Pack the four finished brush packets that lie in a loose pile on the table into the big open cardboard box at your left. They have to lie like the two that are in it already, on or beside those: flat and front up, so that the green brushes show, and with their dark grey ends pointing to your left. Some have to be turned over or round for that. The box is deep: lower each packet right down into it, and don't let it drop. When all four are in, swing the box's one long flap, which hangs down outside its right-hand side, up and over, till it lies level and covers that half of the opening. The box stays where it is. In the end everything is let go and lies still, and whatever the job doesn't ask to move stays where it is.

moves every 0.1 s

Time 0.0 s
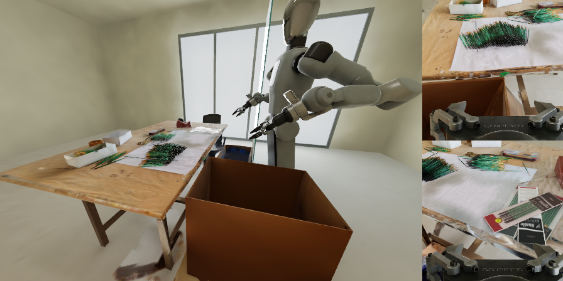C520 R554553572420557482479501598102e700512558 L546552405423559526532501595102e694503396

R498500499499501500500 L499500501
R496501499499502499500 L497500502500500501500
R490501496497504498500e495501514 L493500505501500502500e498494490
R485501494495505498500e492503518 L491501507501500504500e497493488
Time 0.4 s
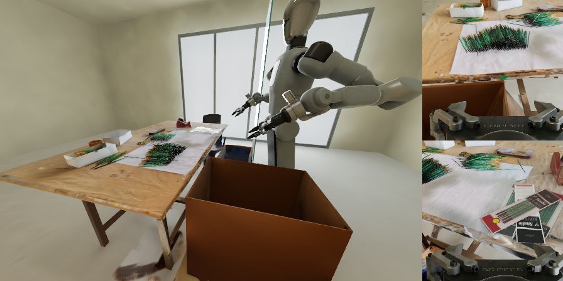C520 R552554572420558484484505599102e698512562 L544552406422556526532501595102e693503394

R480503490494507497500 L489503510501500504500
R474503490493509496500 L486503511502500504500
R467502486491511496500e474482577 L481501515503500507500
R468510485491511492500 L479503516503499508500e490513497
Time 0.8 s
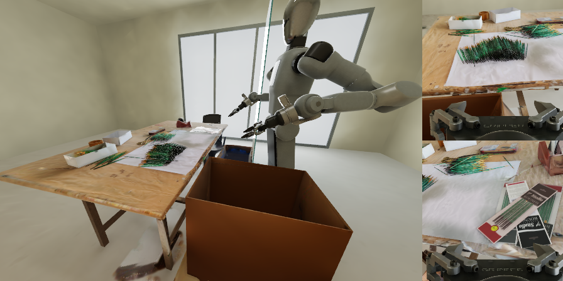C520 R540555569422562490502518598102e688513580 L537553412417549527532501595102e690507394

R461512484490513491500 L477504518503499508500e488515497
R455512488491514490500e426526543 L476504519503500508500
R454514491493514489492e419535526 L476503519504500508500
R453514495495514489492 L476504518504499508500
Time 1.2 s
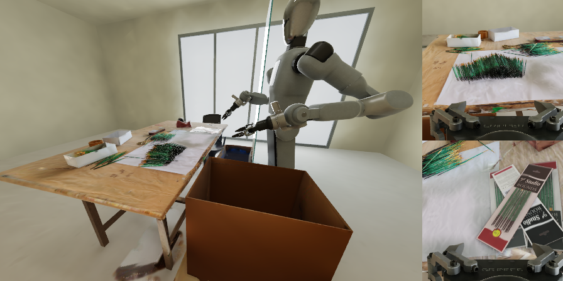C520 R526561566431572498525527593100e664521595 L529553419412538529531500595102e685514394

R456514497496515489494 L475504518503499509500
R460514497498516489500e421525493 L476504519503500509500
R466514498501516489500e426512497 L476505519503499508500
R471515502505514489500 L475505518503499508500e480519501
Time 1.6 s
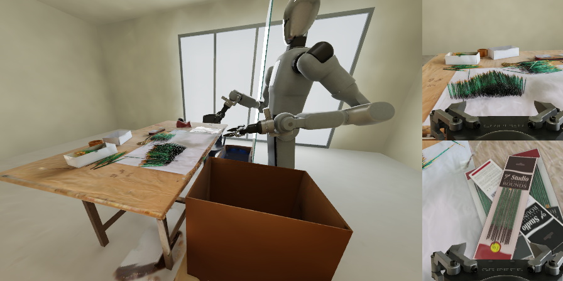C520 R510569567448584514554520582095e629532593 L517554428407523529530501595102e677524398

R477515501505513490500 L476504518504500508500e479517498
R482514501506512491500e431445548 L478506517503500507500
R488509507509510493500e431421559 L481505514502499506500
R492506514511509494500e435420541 L484504513502499506500
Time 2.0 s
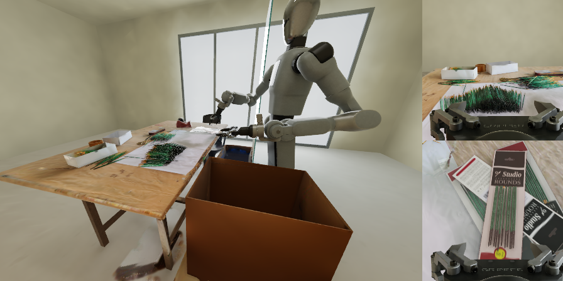C520 R504574566462588527569508572095e603516604 L508555434405512529529500596102e670531399

R495503510509508496500 L487503510502500505500e485508496
R495499508508507498500 L489504508502500503500e487505491
R498500504505504499500 L493503505
R497499503504502500500 L496502504
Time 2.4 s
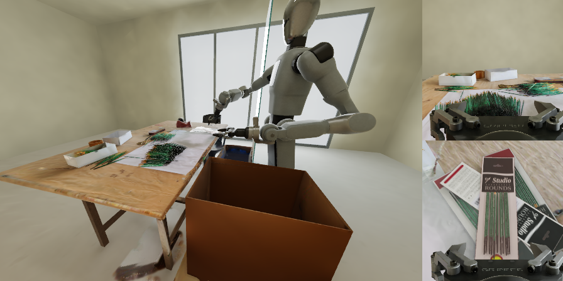C520 R503574568467586538575500566095e588499608 L505556437405507529529499596102e665533399

Re492490500 L498500501
hold
hold
hold
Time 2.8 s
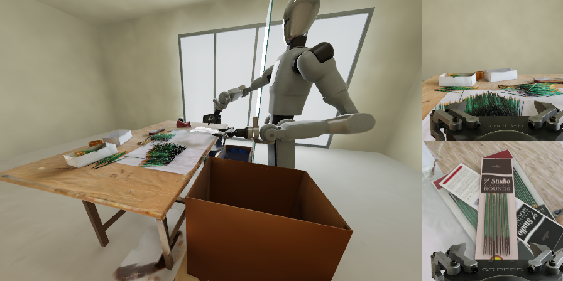C520 R503575568467586539576499565095e586497608 L504555437405507529529499596102e665534399

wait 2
R500506500
R499511500
R499525499
R499536499500501500500e494505493
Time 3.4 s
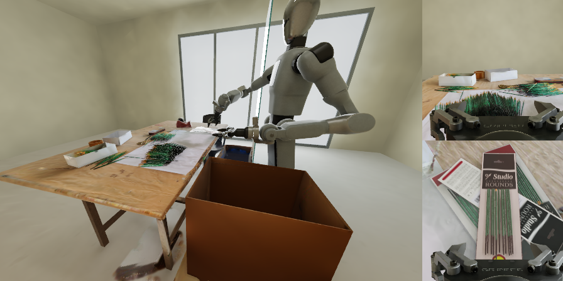C520 R502579568467586539576500565095e585498607 L504556437405507529529499596102e665534399

R502536500e493503494
R501528502
R499518501
R501513501
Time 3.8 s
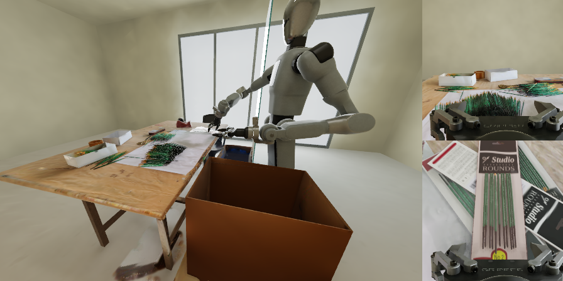C520 R503592568468586539576499565095e583500604 L504556437405507529529499596102e665534399

R499507500
R500505500e493492499
R500502500e494491500
hold
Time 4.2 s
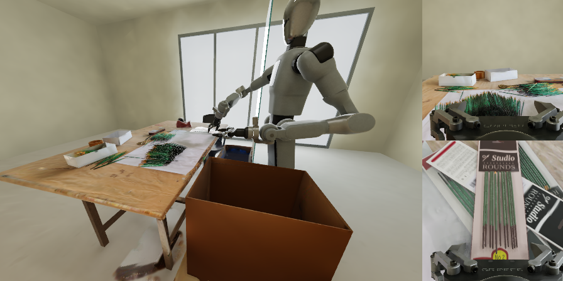C520 R502593568468586539576499564095e582498604 L504556437405507529529499596102e665534399

hold
hold
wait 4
R500497500500500500476
R500492500500500500476
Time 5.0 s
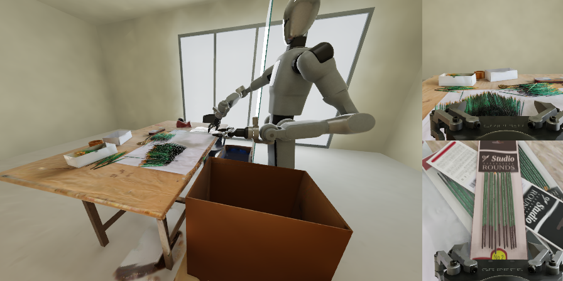C520 R502592568468586540576499564084e582498604 L504556437405507529529499596102e665534399

R500493499500500500482
R500496499500500500492
R500498500500500500492
R499498500500500500492
hold
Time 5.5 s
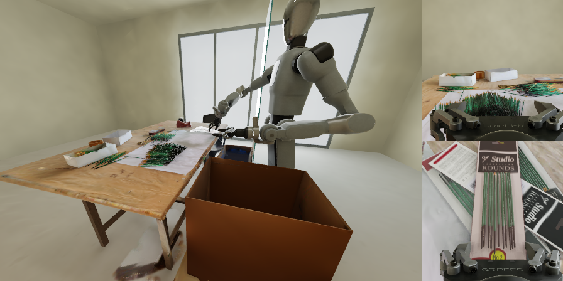C520 R503591567468586540576499565080e582497605 L504556437405507529529499596102e665534399

hold
hold
hold
R500496500 L498500502498501501500
R500493500 L496500505495502501500
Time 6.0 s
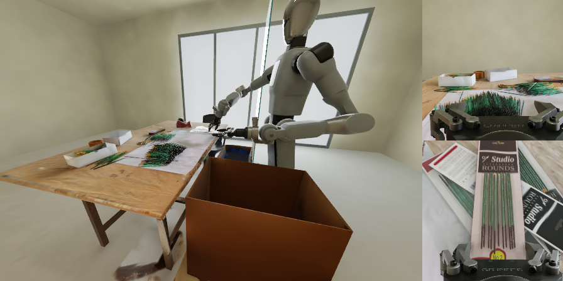C520 R503590568468586540576499564080e582497605 L504556438405508530530502595102e664534398

R499484500 L492499511489504501500
R500477500 L489498516485506501500
R495471495501496502490e494479505 L484494522479509503500
R492470490503493503490e490477503 L481494527474511503500
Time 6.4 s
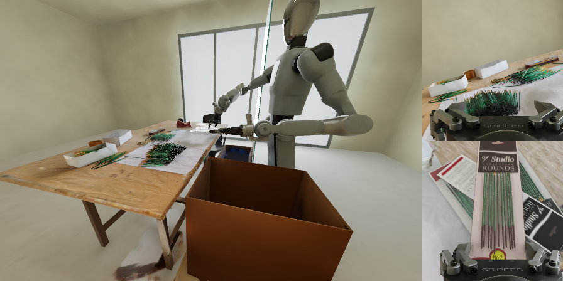C520 R502581567466585540574499567080e581492606 L498557445408515536539528588102e655535392

R488475484507487505490 L479492529473512503500
R485481478509482506490 L480492531473512503500
R484491470511478506490 L479493531472512503500
R480495467513475508490 L480494532472512502500
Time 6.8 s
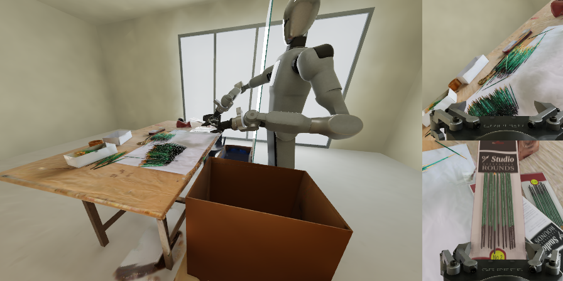C520 R494573558447575540554494584080e576488604 L490556457414530542551562560102e634535382

R481500464513474507490 L479493531472512502500
R481501465514474507490e484496487 L480494532472512503500
R479499466514473508490e486496488 L479495530472512503500
R479500467514473508490 L480497530472512502500
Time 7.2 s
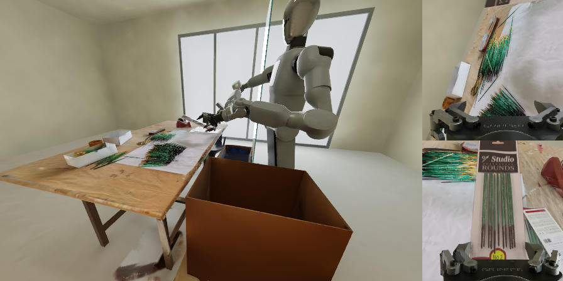C520 R486572544427562530523481595080e570488599 L482554468420543541555580525102e611532378

R480500468514475508490 L478496529471512502500
R480500467514475508490 L479497529471512502500e439491522
R479500468514474508490 L478497529471512502500e444492530
R479500470514474508490e496499496 L480499531472512501500
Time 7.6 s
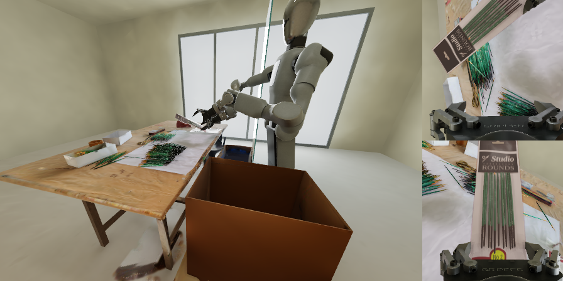C520 R475570528411545506486460591079e566485595 L472552481425558532552581473102e581527387

R479499471514475508490e497500496 L478497527472511502500
R481501473513477507490 L479499526473511502500
R483501477511481506490 L482500522477509502500e465486534
R485500482509484506490 L485501516481507501500e474489530
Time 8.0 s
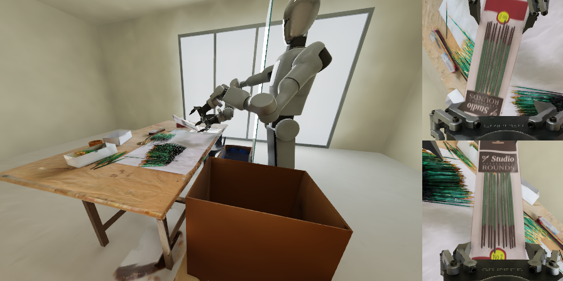C520 R468570517408538486466445576079e564484594 L465550491426564521543568441102e564519399

R490500488506489504490 L492503510488504500500
R494501494504494502490 L493500504492502500500
R497500495502497501490 L498502501496501499500
R499501498e502504501
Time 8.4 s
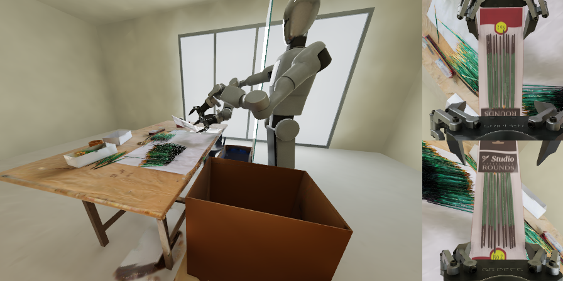C520 R465569514409535478460439568079e562482592 L462551494427567516541560431102e558516405

Re503504502
hold
hold
hold
L497503500
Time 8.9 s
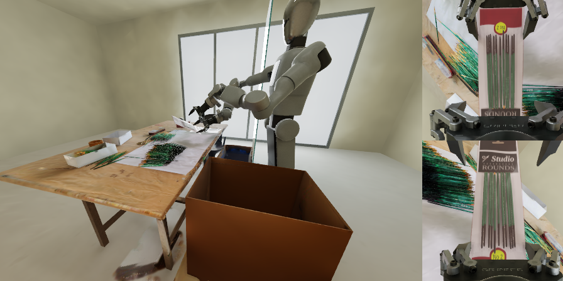C520 R465570514409535478460439568079e563483592 L462551494427567515541560431102e558516405

L495506500
L489511502
L484515504
L483519503
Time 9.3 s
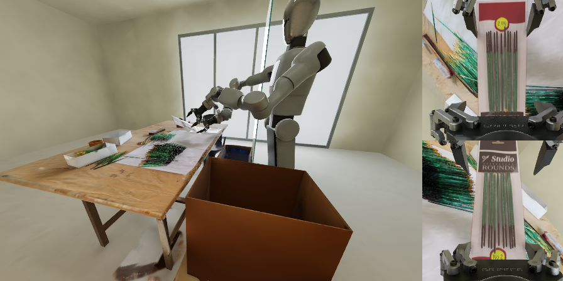C520 R465570514409535478460439568079e563483592 L457555495427567516540560431102e558517407

L482519502
L487514501
L492509500
L497503502500501500463
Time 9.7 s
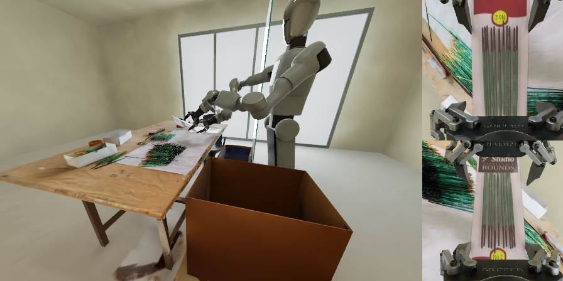C520 R465570514409535478460439568079e563483593 L452560495427567515541560431098e558517410

L500500502500501500463
L500499501501500500472
L500499501501500500486
L500499501500500500486
L500499501500500500486
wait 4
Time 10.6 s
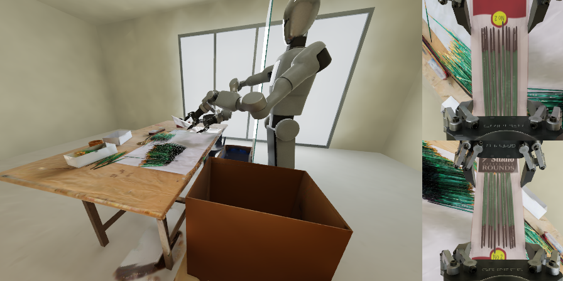C520 R465570514409535478460439568079e563483593 L452560495428567516541560431080e557517410

R501500500500500500523
R501500500500500500523
R504500502500500500518
R508500505500500500505
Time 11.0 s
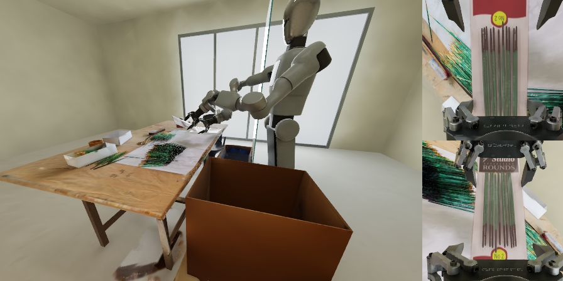C520 R466570514409535478460439568101e564483594 L452560495428567516541560431080e557517410

R518502512 L498498495
R525502518500501499500 L496496490
R532504528499503495500 L497494477501499499490
R536503533497505492500e533496533 L500493468501499498490
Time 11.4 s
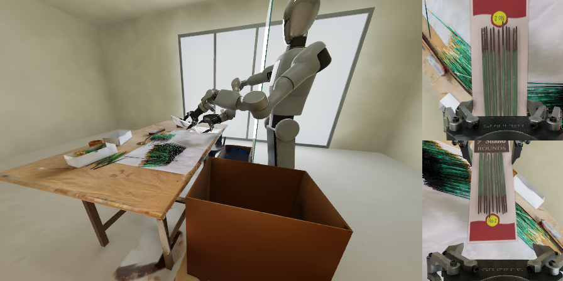C520 R475571521410537480460440569101e568481600 L451559491428568516541560432080e558516407

R534502542495509488500e540493536 L507496454501497496490
R532502544494511484500 L514497448502496495490
R526498546493513481500 L523501443502494493490
R521495548492515480500 L530504443502493491490
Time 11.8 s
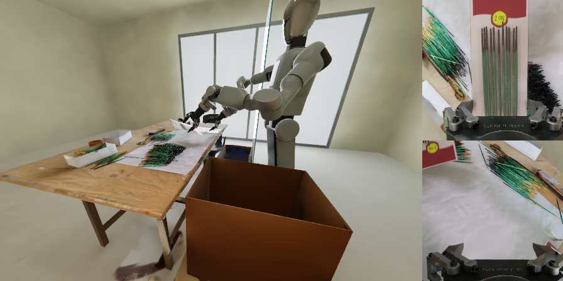C520 R490574544421561492460459582101e586475614 L458559466434575512553557437080e565514390

R518494549492516481500e540488523 L533506444503493491490
R519495549492516480500e539491519 L532505442503493492490
R520497550492516480493 L533506442503493491490
R517495551492515481493 L533506442503493491490
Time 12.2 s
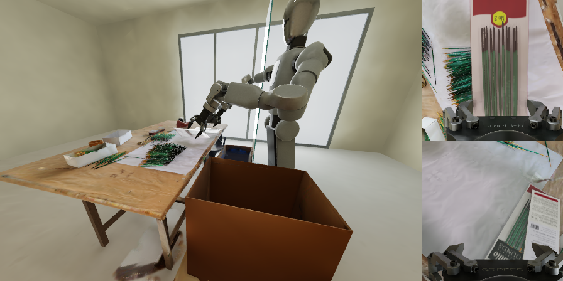C520 R500574561440580499469479593100e599471621 L471562444443582509566552445080e576512375

R516496552493515481495 L532506441502493492490
R515496552494516481500 L532507441502493491490
R511496543495513485500 L533507441503493491490
R507496536496511488500 L532507439502493491490e533470467
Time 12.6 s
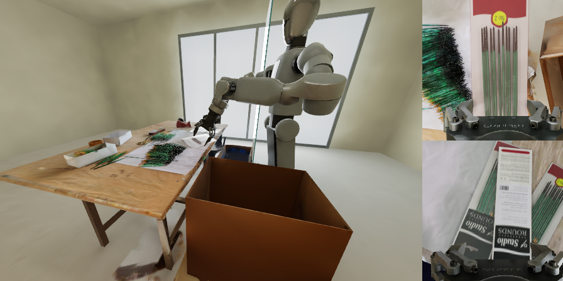C520 R509574581467594499488497599095e604464623 L486566416456589507579543457080e591502359

R507499526498507491500 L532507440502493491490e531467470
R501497520500503496500 L532507440502493491490
R502499508 L531508439502492491490
R500499503e492486496 L530508440502492491490
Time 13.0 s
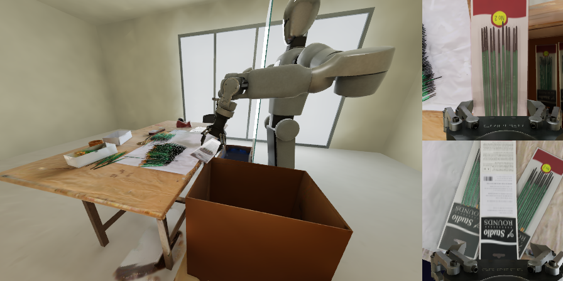C520 R510574587473596498493500600095e601456622 L500569393468594507589533467080e603489349

Re490484495 L525506449501494493490
L520505457500495494490
L514504472500497496490
Re492487495 L508503481500498498490
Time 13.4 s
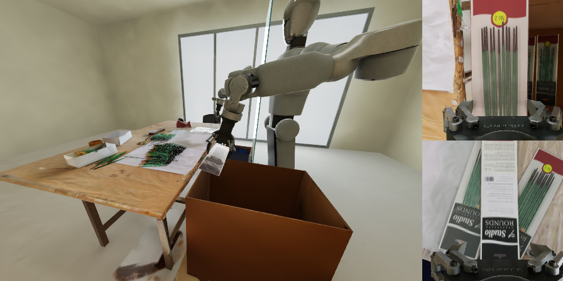C520 R510574587473596498492500600095e599452621 L507570378474596506593526473080e609479345

Re492486495 L504501492
R500499502 L501500496
hold
hold
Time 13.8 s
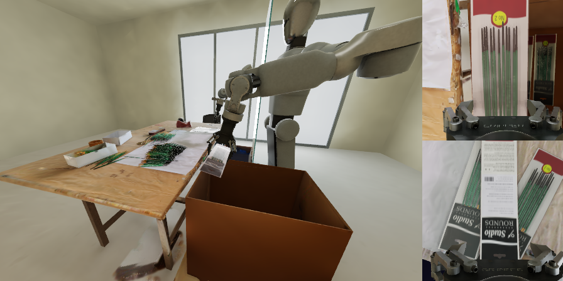C520 R510574587473596499492499600095e598450620 L508571377475597506593526474080e610478345

hold
hold
hold
hold
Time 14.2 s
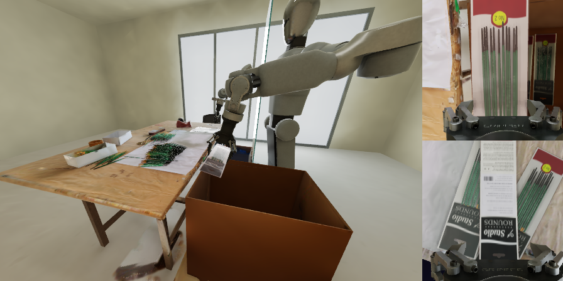C520 R510574587473596499492499600095e597449619 L508571377475597506593526473080e610478345

hold
hold
L502505499
L505510499500500499490
L512522497500500497490
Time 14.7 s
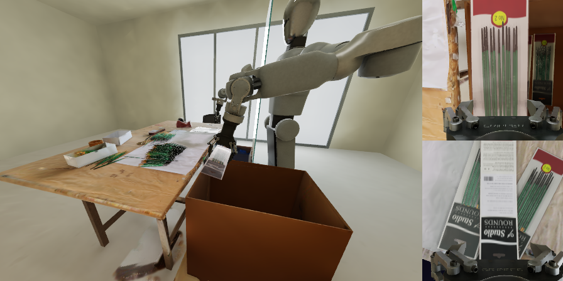C520 R510574587473596499492499600095e597449619 L509573376475597506593525474080e610478345

L516531496499500497490
L524545493499500496490
L527553492499500495490
L531559490498500494490
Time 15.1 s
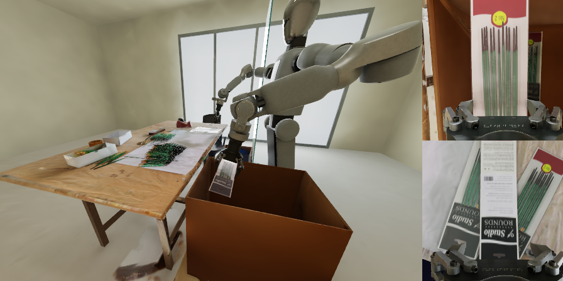C520 R510574587473596499492499600095e597449619 L518592373480598505594520473080e611482345

L531560491498500495490
L532561490498501495490
L533561490499501494490e506530508
L532560489499500494490e507534510
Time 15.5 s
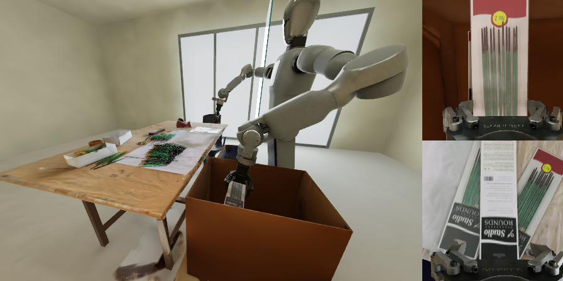C520 R510574587473596499492499600095e597449619 L531617370488599503595513471080e612492348

L530559488498499495490
L530559488498499495490
L533560489499500495490
L532559488498500495490
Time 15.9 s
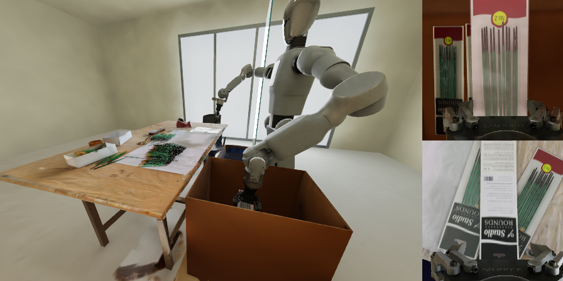C520 R510574587473596499492499600095e597449619 L543641366494600502595506471080e613505354

L531557487498499495490
L524547490498499496490
L520537489498500496490
L512524493
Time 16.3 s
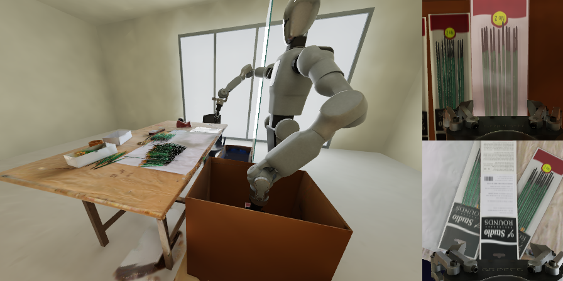C520 R510574587473596499492499600095e597449619 L552659363499600500596501471080e612515360

L508515494e501512509
L503507497e502507505
L502503501
L500500500
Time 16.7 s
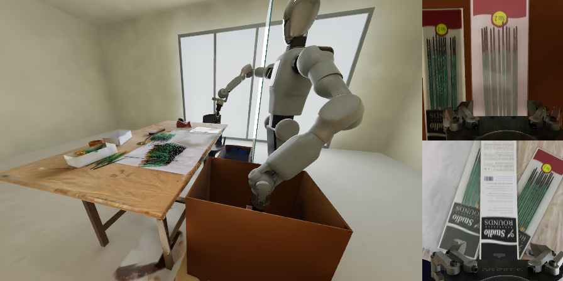C520 R510574587473596499492499600095e597449619 L553661362500600500596500471080e613517362

hold
R499506501 L500503501
R499512501 L500506500
R499526504 L500512501
R499537505e474504488 L500516500
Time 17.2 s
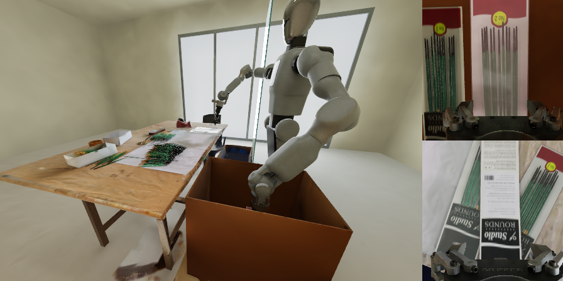C520 R509579587472596498492500600095e594450618 L553664362499600500596501471080e612519363

R501537505e474504487 L501517500
R502531506 L501516498
R501521504 L500512497
R501514503 L500508498
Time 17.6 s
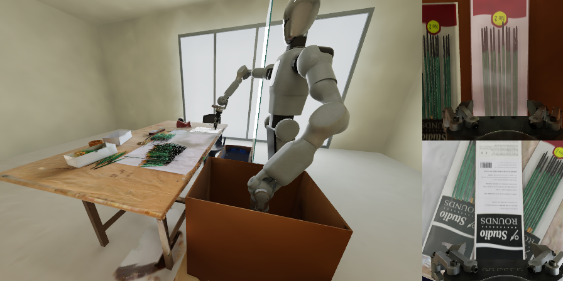C520 R509591588473596498492500600095e586453615 L553670362500600500596500471080e609523368

R500507502 L500504498
R500504501e492496495 L500503500
R499502501e493495495
R499500502
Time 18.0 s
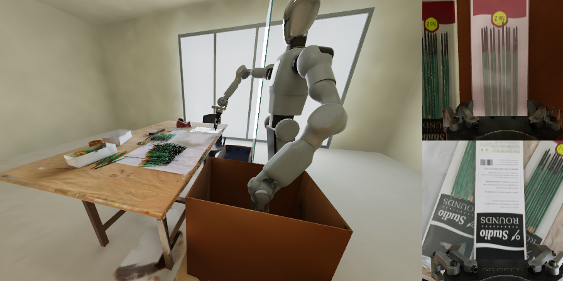C520 R509593588473596498492500600095e584452613 L553671362500600500596500471080e609524369

R499500502
hold
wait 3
R500498501500500500476 L500500500500500500515
R500495501500500500476 L500500500500500500516
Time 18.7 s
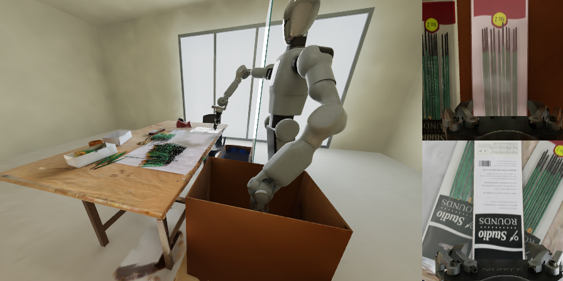C520 R509592588473596499492499600082e584452613 L553671362500600500596500471086e609524369

R500496500500500500483 L500500500500500500513
R501499500500500499495
R502500500500500499495
R500500500500500500495
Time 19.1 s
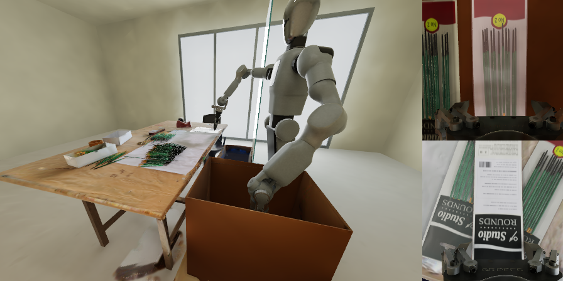C520 R509592588474596498492499600077e584451613 L553671362500600500596500471094e609524369

R500500500500500500505
hold
R500499500500500500490 L498494501
R500498500 L495489502
R500495500 L488476503500499502500
R500492500 L484465505501499503500
